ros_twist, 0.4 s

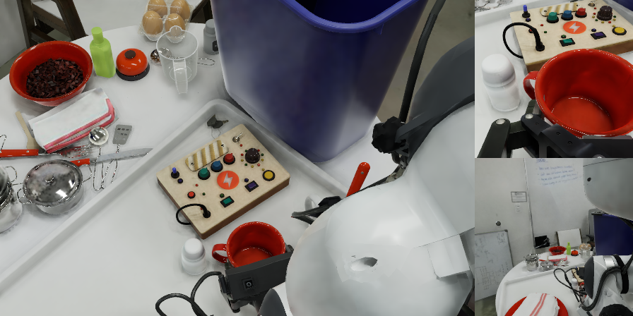R 451 104 50, 66 -56 -49, -65 -76 0, 88. Camera 258 466 914, 30 -48 -82, -85 -53 0

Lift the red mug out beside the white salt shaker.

twist: {linear: {x: 0.001, y: 0.000, z: -0.001}, angular: {x: 0.01, y: 0.01, z: 0.00}}
gripper: {position: 0.048}
